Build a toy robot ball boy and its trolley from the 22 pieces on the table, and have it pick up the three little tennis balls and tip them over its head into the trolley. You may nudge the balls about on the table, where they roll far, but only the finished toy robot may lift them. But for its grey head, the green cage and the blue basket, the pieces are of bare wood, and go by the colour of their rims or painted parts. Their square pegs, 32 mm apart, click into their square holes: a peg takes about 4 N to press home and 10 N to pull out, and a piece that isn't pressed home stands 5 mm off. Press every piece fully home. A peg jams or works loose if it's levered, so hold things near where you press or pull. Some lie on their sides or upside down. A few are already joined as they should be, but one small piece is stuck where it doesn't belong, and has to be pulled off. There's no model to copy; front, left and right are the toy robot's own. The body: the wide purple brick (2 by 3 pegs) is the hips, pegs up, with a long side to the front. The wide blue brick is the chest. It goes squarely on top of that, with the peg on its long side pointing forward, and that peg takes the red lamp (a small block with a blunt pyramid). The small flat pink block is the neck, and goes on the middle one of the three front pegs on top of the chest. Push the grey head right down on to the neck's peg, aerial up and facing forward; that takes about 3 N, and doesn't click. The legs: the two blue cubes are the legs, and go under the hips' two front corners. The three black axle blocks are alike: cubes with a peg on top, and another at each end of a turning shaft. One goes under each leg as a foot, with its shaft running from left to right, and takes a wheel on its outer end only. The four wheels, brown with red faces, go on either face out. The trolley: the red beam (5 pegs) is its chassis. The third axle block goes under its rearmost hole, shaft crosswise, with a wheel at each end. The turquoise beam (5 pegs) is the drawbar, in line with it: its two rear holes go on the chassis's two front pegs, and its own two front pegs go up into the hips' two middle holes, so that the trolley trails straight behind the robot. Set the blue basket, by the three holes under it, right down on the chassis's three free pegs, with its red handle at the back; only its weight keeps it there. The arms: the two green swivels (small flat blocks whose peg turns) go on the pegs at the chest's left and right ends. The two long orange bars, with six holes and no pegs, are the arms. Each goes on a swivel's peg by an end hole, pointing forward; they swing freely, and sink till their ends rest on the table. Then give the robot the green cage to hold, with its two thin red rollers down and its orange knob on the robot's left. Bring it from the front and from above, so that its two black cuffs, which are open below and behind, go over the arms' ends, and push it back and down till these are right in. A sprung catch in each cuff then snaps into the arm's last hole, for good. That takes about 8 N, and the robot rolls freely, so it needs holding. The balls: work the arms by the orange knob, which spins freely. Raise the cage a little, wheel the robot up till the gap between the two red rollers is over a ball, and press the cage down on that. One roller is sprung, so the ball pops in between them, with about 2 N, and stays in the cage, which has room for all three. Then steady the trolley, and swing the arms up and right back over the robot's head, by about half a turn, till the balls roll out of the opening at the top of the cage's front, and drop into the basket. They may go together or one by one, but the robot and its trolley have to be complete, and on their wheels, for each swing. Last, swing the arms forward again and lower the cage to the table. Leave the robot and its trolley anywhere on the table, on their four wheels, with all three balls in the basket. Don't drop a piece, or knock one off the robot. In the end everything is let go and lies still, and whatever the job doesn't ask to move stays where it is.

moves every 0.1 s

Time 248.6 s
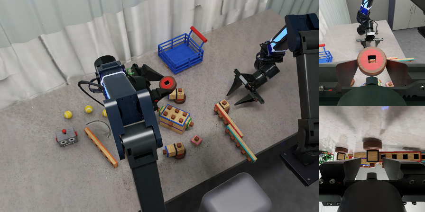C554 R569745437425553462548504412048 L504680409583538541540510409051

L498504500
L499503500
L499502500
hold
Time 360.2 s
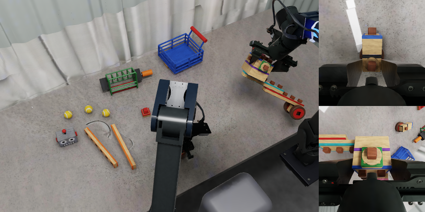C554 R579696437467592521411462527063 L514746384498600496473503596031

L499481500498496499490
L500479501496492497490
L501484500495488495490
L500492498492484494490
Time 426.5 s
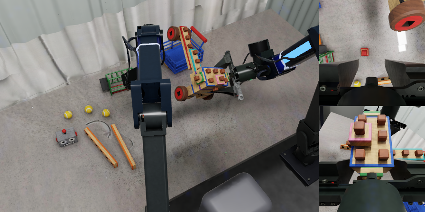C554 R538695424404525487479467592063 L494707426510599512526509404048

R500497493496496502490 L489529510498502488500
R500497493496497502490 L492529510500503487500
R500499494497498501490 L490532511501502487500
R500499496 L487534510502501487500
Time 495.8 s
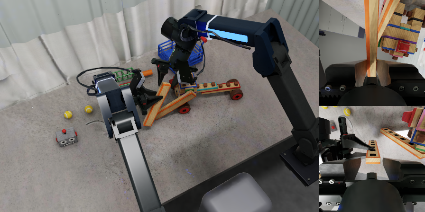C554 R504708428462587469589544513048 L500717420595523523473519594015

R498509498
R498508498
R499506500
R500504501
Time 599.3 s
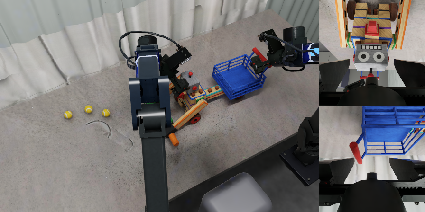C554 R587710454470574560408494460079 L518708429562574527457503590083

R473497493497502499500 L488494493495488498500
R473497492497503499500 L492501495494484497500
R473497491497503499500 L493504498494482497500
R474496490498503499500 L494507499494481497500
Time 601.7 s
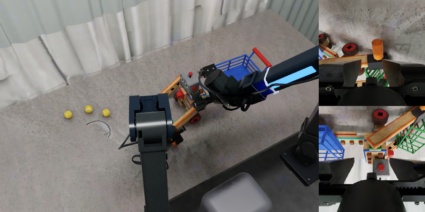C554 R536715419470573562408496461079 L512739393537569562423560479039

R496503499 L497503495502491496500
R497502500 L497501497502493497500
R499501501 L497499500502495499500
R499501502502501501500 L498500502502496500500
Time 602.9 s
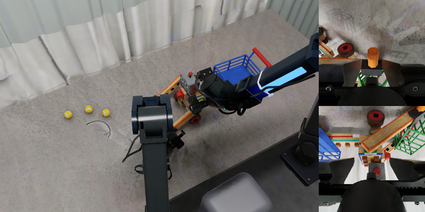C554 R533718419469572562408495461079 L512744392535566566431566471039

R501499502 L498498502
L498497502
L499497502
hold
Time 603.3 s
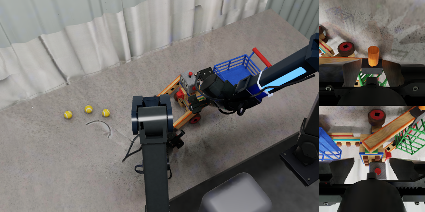C554 R533718419470571563408496461079 L512743392534566567430566471039

hold
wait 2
R499504504 L501503503
R497508508 L502507506
R496510510 L503509508
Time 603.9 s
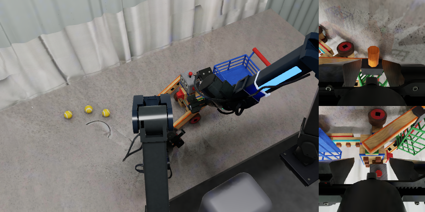C554 R533720421471571564407496463079 L512744394534566567430566472039

R495510509 L504508507
R496506506 L503505505
R497505505 L502505503
R497506505 L501505504
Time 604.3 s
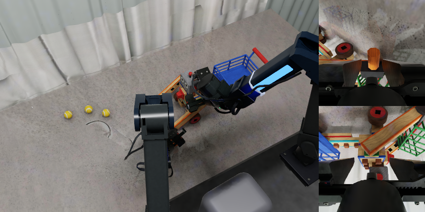C554 R531723424471571564407495463079 L513746396534566567430565472039

R498507504 L502505504
R498505504 L502504503
R497505504 L502505503
R497505504 L502506504
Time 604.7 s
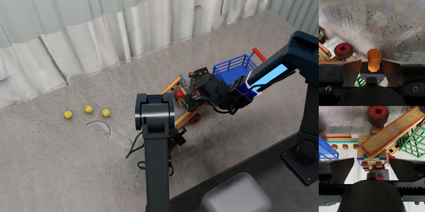C554 R531725425471571564407495463079 L514748398534566567430565472039

R498505503 L502505503
R499503502 L501503501
L501502500
R500501500500499499460 L500502500500499500461
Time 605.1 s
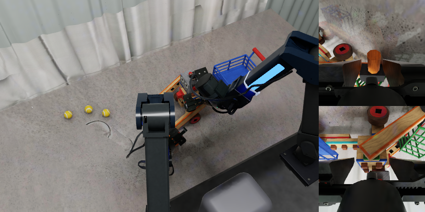C554 R530726426470571564407495462072 L514748398534566567430565472031

R500501500500499499460 L500502500500499500461
R500501500500499500460 L500501500500500500477
R500501499500499500460 L501500500500500500478
R499500499500499500460 L501500500500500500478
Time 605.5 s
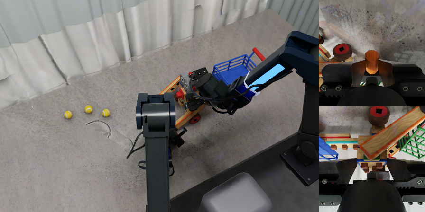C554 R530726426470571564408496462063 L514749398533566568430565471022

R500500499500499500460 L500500500500500500478
hold
hold
hold
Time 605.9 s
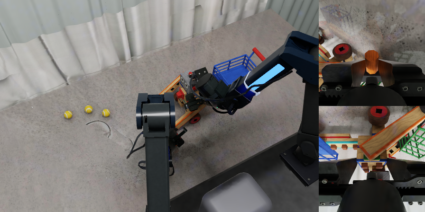C554 R530726426470571564408496462063 L514749398533566568430565471022

hold
R503500501 L501496500
R507500503 L501492499
R510500504 L501486500
R511501504 L501482502
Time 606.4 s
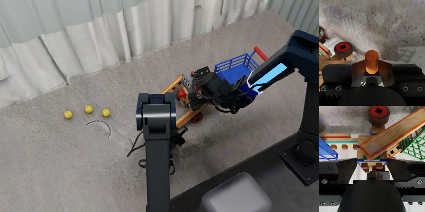C554 R533726427470571564408496461063 L515746398534566567430565471022

R511501504 L501480503
R511501505 L502479503
R511500505 L503480504
R511500505 L505481505
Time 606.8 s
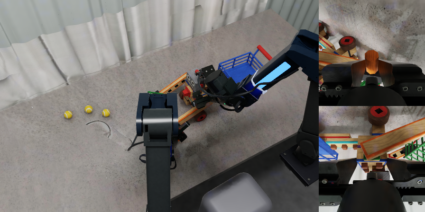C554 R537726429469571564408496461063 L516739398534566567430565470022

R516501507 L510484508
R520500509 L516488510
R521499510 L519491512
R520499510 L519493512
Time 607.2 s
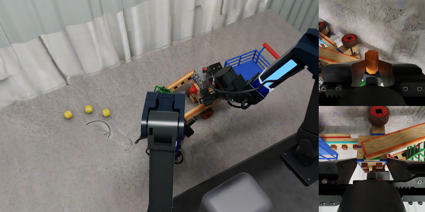C554 R544726432469571563408496460063 L522736401534567566430565470022

R512496510501503502490 L511493512501501501490
R505493511502504504490 L503493511
R497492513502507504490 L493494515502504501490
R493491517502509504490 L487493521502507501490
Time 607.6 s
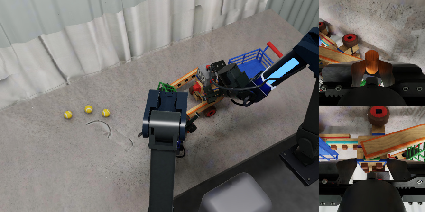C554 R546725435471571564407496463063 L523735404536568564429565472022

R490492520502512504490 L482494526503509501490
R490492520503512504490 L481496526502510502490
R492492515503509504490 L486496519502507502490
R493492513503508504490 L489497516502506501490
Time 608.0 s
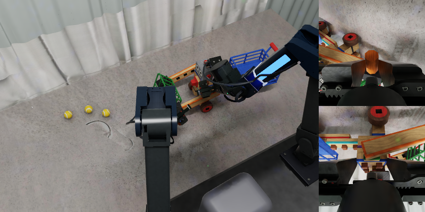C554 R543726440478571567404496472063 L518735412542568560427565479022

R493492513502508504490 L490497516503506501490
R493492513502508503490 L489496517503505501490
R494493511503507503490 L491495515503504501490
R496493508503506503490 L493496511503503501490
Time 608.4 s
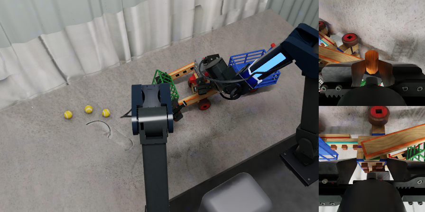C554 R542726442481571568403496477063 L515736415545568558426564482022

R497494507502505503490 L494496510503503501490
R497495507502505502490 L494496511503503501490
R497497507502505502490 L494496512503503500490
R498498506501505502490 L494496511503502500490
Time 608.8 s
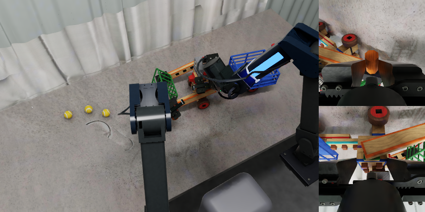C554 R541726443483571568402496480063 L514736417547568557425565484022

R499499504501504501490 L495496509504502500490
R499501502500504500490 L496496508504501500490
R500501502500503500490 L497496507504501500490
R501500502 L498495507504501500490
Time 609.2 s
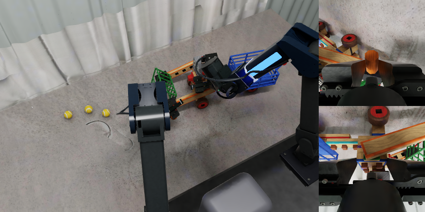C554 R540726444484571568402496481063 L513737418547567557425565485022

R502500502 L498494506504501500490
R502501502 L498494506504501500490
R502501502 L498494506504501500490
R502500501 L499495505
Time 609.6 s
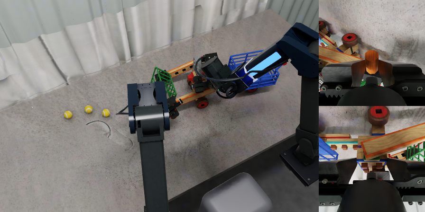C554 R540726444484571568402496482063 L513736419548567558425565486022

R502500501 L500496504
R502501501 L500496503
L500497503
L500498502
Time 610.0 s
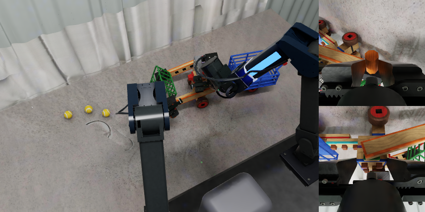C554 R540726444485571569402496483063 L512736419548566558425565487022

L500498501
hold
hold
hold
R500500499500501500516
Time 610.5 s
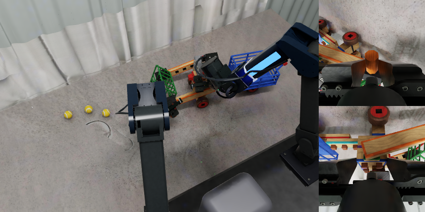C554 R541726444485571569402496483064 L512735420548565559425565488022

R500500499500500500516
R500500499500500500513
hold
R499498500
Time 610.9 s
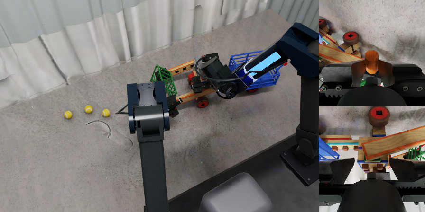C554 R541726444486571569401496484078 L512735420548565559425565488022

R499498500
R499499500
R500490494
R502481488
R506472490499501500500
R509470493498503500500
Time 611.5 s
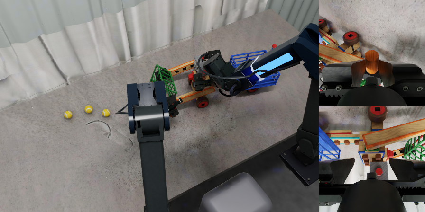C554 R542717441485571569402495483078 L512735420548565559425565488022

R513465499497504500500
R517463503496504500500
R524464506494506500500
R528468506492506501500
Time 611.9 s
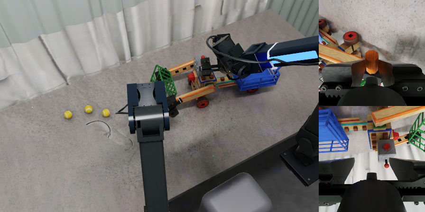C554 R548702444488573567401493490078 L512735420548565559425565488022

R530480504492506501500
R527490502493505501500
R521496500494504501500
R512497500496503501500
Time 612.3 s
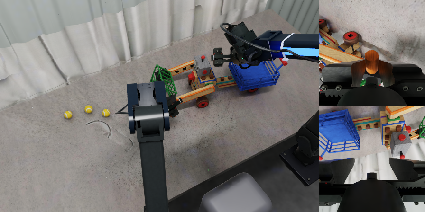C554 R557697445492578562400492498078 L512735420548565559425565488022

R509501500497502501500
R509505500498502502500
R510506500498502502500
R507504501
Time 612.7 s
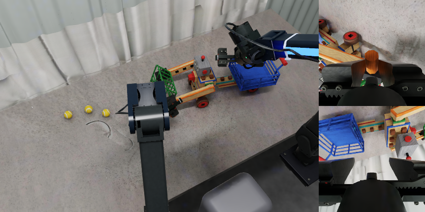C554 R561699445493580560400491501078 L512735420548565559425565488022

R505502501499501502500
R505502501499502501500
R506503501499502501500
R506503501
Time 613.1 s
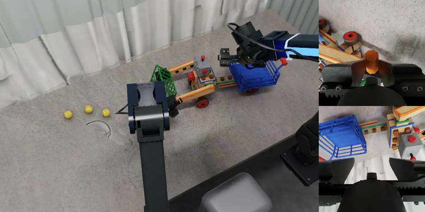C554 R563700445494580559401490503078 L512735420548565559425565488022

R503501500
hold
hold
hold
hold
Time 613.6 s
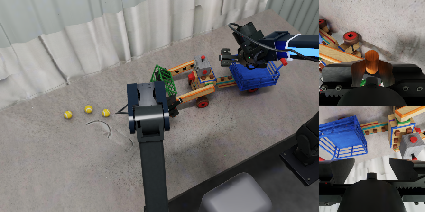C554 R563700445494580559401490503078 L512735420548565559425565488022

hold
L492501498
L484501495499500500490
L474501493
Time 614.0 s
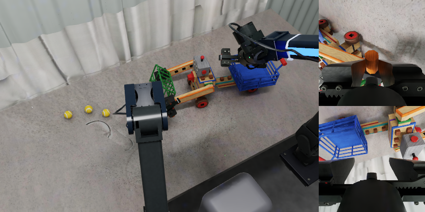C554 R563700445493580559401489503078 L510735419549564558426566489022

L467503491
L464504490498498502490
L464504490
L465504491
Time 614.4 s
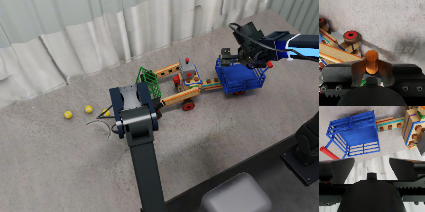C554 R563700445493580559401489503078 L496735416547566559425565487022

L466503491
L467503490
L467504490
L467504489
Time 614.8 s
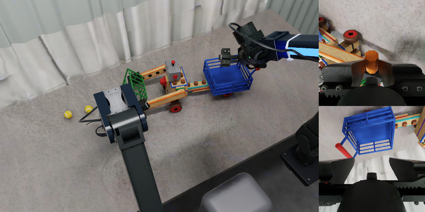C554 R563700445493580559401489503078 L483734414547565560425565487022

L467505489
L468505489
L471505489
L483504491
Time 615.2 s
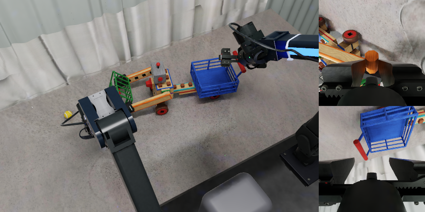C554 R563700445493580559401489503078 L471735411545566560424564486022

L487504492
L489503493
L488503493
L489503493
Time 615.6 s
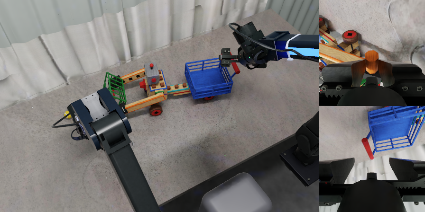C554 R563700445493580559401489503078 L465735410546566559424564487022

L495504495
L497503495
L497503495
L495503495
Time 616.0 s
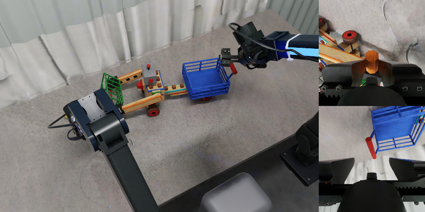C554 R563700445493580559401489503078 L462735409546566559424564487022

L495503495
L495503495
L497503495
L499503496
